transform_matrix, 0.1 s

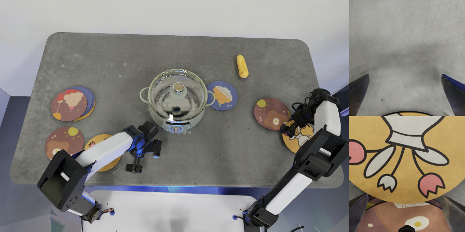R 383 -491 24, 5 6 -100, -72 69 0, 88. L 220 158 16, -1 9 -100, -100 8 1, 88. Camera 10 30 944, 39 -2 -92, 3 -100 3
right matrix: -0.692 -0.720 0.054 0.383 -0.718 0.694 0.061 -0.491 -0.082 0.003 -0.997 0.024; gripper: 0.088
left matrix: -0.081 -0.997 -0.005 0.220 -0.993 0.080 0.092 0.158 -0.092 0.013 -0.996 0.016; gripper: 0.088

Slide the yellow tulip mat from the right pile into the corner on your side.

right matrix: -0.697 -0.715 0.054 0.380 -0.713 0.699 0.054 -0.495 -0.076 -0.001 -0.997 0.015
left matrix: -0.072 -0.997 -0.004 0.221 -0.994 0.071 0.085 0.157 -0.085 0.010 -0.996 0.014
